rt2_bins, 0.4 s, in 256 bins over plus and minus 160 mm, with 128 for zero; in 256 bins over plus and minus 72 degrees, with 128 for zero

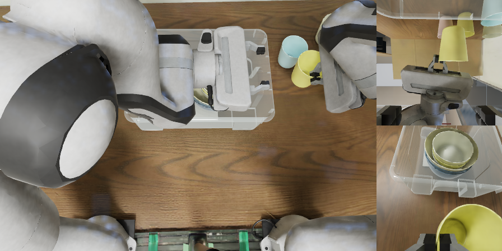R 390 -284 196, 11 38 -92, 99 4 13, 4. L 384 -138 256, 3 -100 0, 100 3 0, 76. Camera 30 38 891, 32 -1 -95, 0 -100 1

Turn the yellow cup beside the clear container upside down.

0 105 106 188 128 128 128 255 130 69 127 128 128 128 0
